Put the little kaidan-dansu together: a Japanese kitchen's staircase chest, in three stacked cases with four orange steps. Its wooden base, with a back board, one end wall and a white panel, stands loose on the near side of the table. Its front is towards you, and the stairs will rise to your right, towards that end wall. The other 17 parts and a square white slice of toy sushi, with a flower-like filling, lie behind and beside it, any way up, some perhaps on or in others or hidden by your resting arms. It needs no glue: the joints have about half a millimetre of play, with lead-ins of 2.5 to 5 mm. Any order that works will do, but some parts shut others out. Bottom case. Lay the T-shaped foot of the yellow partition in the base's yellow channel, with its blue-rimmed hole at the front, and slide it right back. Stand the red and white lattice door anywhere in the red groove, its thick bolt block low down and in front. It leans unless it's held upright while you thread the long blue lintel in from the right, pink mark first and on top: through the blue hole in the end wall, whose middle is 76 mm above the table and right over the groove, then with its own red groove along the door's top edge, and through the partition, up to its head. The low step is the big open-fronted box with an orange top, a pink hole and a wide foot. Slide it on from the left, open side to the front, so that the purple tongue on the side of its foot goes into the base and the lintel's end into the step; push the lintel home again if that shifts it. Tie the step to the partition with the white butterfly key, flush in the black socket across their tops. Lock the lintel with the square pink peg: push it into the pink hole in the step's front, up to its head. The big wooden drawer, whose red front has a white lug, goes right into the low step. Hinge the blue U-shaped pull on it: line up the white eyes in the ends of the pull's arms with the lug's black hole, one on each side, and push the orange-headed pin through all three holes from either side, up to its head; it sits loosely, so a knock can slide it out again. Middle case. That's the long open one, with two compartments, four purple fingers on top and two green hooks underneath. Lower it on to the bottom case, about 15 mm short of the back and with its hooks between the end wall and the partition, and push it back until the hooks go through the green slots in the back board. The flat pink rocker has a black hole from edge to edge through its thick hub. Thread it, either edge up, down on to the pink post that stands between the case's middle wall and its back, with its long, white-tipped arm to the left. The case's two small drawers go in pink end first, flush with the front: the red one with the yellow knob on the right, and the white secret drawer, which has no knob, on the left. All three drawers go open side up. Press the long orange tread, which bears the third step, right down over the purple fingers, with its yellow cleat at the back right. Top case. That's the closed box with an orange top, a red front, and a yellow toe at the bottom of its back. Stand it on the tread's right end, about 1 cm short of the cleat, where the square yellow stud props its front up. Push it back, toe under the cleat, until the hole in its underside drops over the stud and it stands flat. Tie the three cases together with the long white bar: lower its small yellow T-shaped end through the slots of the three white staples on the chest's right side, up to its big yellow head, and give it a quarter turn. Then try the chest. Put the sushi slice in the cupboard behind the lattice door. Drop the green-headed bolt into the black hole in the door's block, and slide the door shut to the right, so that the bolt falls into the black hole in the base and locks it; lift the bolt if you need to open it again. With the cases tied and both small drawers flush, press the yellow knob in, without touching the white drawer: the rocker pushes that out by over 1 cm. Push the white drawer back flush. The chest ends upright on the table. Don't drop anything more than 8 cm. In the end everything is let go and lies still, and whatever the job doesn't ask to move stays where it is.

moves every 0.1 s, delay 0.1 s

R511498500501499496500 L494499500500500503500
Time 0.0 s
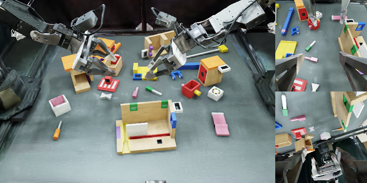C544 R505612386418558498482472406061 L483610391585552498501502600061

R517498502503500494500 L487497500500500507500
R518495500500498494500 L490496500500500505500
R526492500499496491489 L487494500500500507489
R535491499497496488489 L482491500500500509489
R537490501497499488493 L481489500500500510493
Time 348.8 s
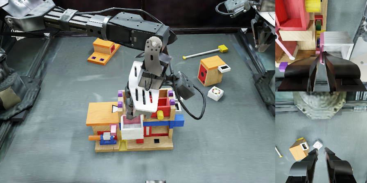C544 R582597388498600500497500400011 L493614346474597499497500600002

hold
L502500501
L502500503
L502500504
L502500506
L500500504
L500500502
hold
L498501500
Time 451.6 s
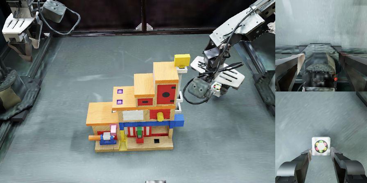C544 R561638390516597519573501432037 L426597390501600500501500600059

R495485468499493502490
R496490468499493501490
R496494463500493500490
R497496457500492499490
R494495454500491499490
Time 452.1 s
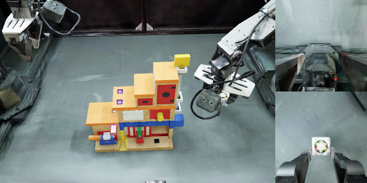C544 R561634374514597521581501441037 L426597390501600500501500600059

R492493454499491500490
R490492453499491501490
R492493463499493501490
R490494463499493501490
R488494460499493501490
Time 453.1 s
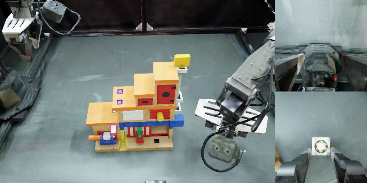C544 R554632344511596524591500459037 L426597390501600500501500600059

R486493465498492501490
R482493467498491501490
R475493467498491502490
R470492463498490502490
R478492470498492502490
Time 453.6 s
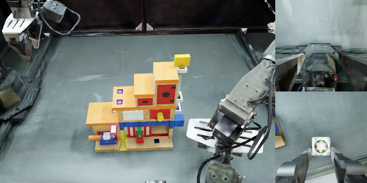C544 R545632331509596525595499470037 L426597390501600500501500600059

R474492480498492502490
R465492486498491502490
R458492489499491502490
R467492493499494502490
R469493504498495502490
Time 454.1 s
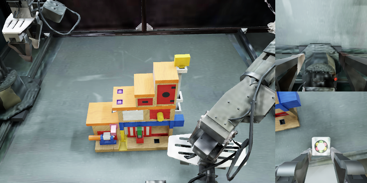C544 R533632324506596526598499482037 L426597390501600500501500600059

R467494511498493502490
R461495518498492502490
R469494514498494502490
R475496515498495503490
R480498515498494503490
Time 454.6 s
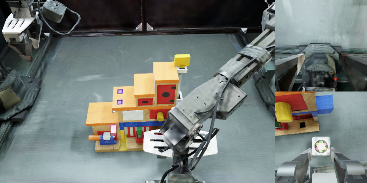C544 R521634331504596526600498491037 L426597390501600500501500600059

R481499516498494503490
R485499516499495502490
R488499514499496501490
R492497508
R495498505
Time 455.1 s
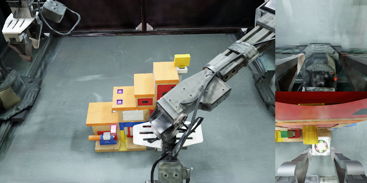C544 R515636337501597526600499498037 L426597390501600500501500600059

R497499504
R498500505
R498500506
R498500506
R497499505
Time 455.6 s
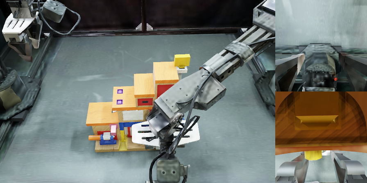C544 R515639340502597526600499499037 L426597390501600500501500600059

R497497503
R498494501
R498493499
R498492498
R498493498
R498493499
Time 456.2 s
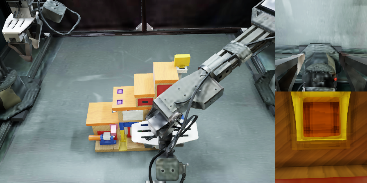C544 R514640342502597526600499499037 L426597390501600500501500600059

R498493498
R499494499
R499496499
R499497500
hold
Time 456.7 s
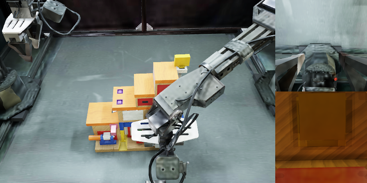C544 R514638341501597525600499499037 L426597390501600500501500600059

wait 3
R500500500500499501490
R500502502
R500503504
R501505504
R500505505
R501506506
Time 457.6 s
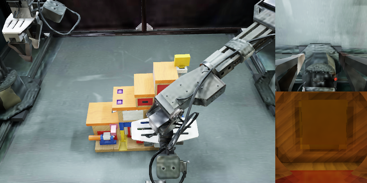C544 R514638342499597524600501500037 L426597390501600500501500600059

R501506507
R501507507
R500505508
R501505510
R501504509
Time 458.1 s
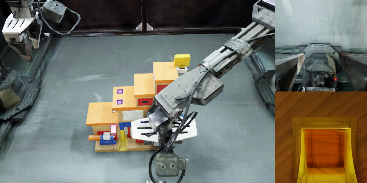C544 R513640344499597524600501501037 L426597390501600500501500600059

R501503505
R501502503
R501502502
R501502502
R501502501
R501502501
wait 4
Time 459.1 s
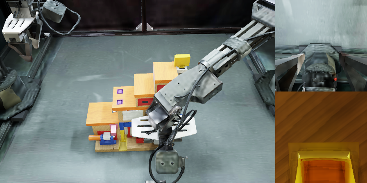C544 R514641346499597525600501500037 L426597390501600500501500600059

hold
R501501501500500500516
R501501501500500500516
R501501500500500500514
hold
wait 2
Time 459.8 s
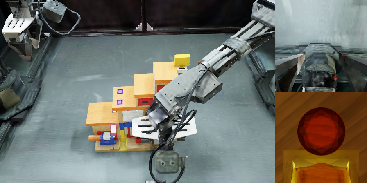C544 R514641346499597525600501500051 L426597390501600500501500600059

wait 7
R499497495
R498495492499499501500
R498484489
R499473486
R499463485
R499459485
R500463490499504503500
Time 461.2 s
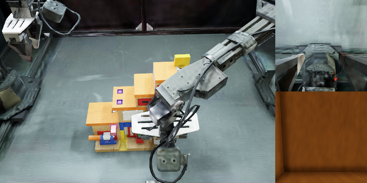C544 R514635344499597525600501500051 L426597390501600500501500600059

R500469495499509505500
R500472494499515508500
R501473490499518511500
R501472487499519512460
R501472485499519512460
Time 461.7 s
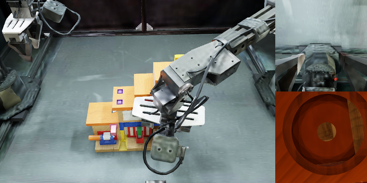C544 R515623342496597525598508483051 L426597390501600500501500600059

R501472485499518512461
R501472486499519513480
R501472486499519513500
R501472486499519513500
R501471486499518513500
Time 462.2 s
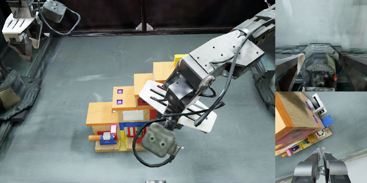C544 R516612337486595528584526452000 L426597390501600500501500600059

R501472487500519513500
R501471487500519513500
R502472487499519513500
R502473487499519513500
R502473486499519513500
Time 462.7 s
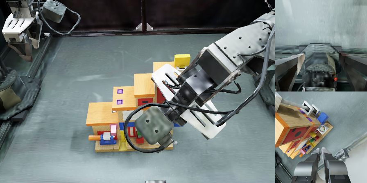C544 R517601333479592534559540430000 L426597390501600500501500600059

R502474486500519512500
R502477485500519512500
R501480485500520512500
R502481483500520512500
R501489488501512508500
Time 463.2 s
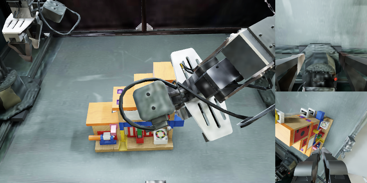C544 R518590328474588541527547416000 L426597390501600500501500600059

R500495492501505504500
R498499496
R497500498
R497500498
R498501497
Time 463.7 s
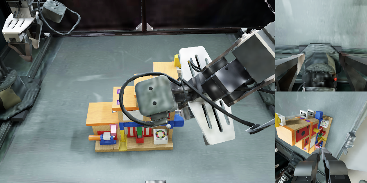C544 R519588326473586543519549415000 L426597390501600500501500600059

R499501498
R499500498
hold
hold
hold
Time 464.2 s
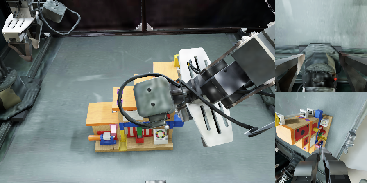C544 R518588325472586543518549415000 L426597390501600500501500600059

hold
R500505497499507504500
R499511495499514508500
R499518496500518510500
R498523500501519510500
R498526504501519510500
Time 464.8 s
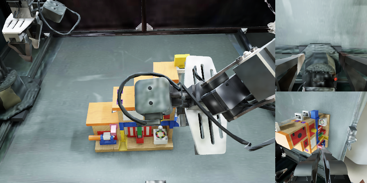C544 R518592324471584547498548412000 L426597390501600500501500600059

R497527507501519510500
R497527508501519510500
R497527508501519509500
R497527509501520509500
R497527510502520509500
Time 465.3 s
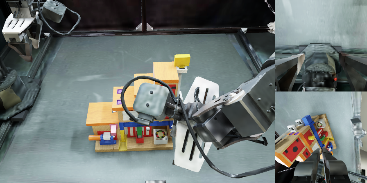C544 R517602325472579554463543418000 L426597390501600500501500600059

R497527512502520510500
R497527512502520510500
R496527513501520510500
R496527515501521509500
R496526516501521509500
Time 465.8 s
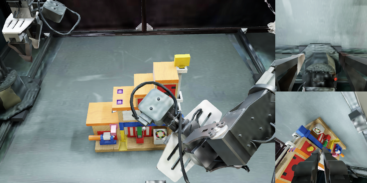C544 R516612327476575562433534434000 L426597390501600500501500600059

R497526516502521509500
R497526516502521509500
R497526515501521509500
R496524515501521510500
R496523515501521510500
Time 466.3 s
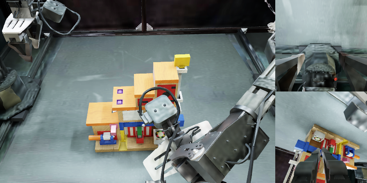C544 R515623331484572568411520458000 L426597390501600500501500600059

R496523514500521510500
R496522514500521510500
R497514511500513505500
R498513511500512505500
R498512511500513505500
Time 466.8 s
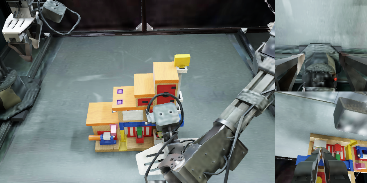C544 R514632334492570571402506483000 L426597390501600500501500600059

R498513511500513506500
R498508511500509503500
R498505511500505501500
R499504512500503500500
R499504513
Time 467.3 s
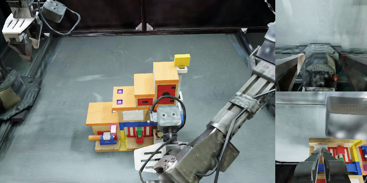C544 R513636336495570571400499495000 L426597390501600500501500600059

R500504515501503499500
R500503515501503500500
R501501514
R501499511
R500496509
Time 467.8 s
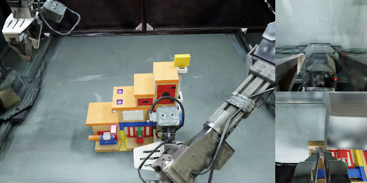C544 R513640339497570571400499497000 L426597390501600500501500600059

R500494508
R500493508
R499494508
R499495506
R500497504
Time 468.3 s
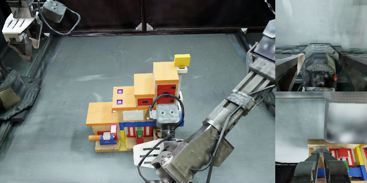C544 R513639340497570571400498497000 L426597390501600500501500600059

hold
hold
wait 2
R500502502
R499503505
R498504507
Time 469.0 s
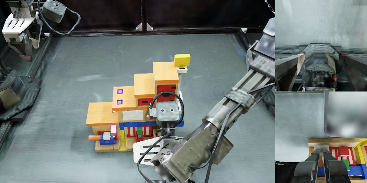C544 R513638342497570572400499498000 L426597390501600500501500600059

R498503508
R499502506
R500503505501500500500
R501504505503500500500
R501506507504501499500
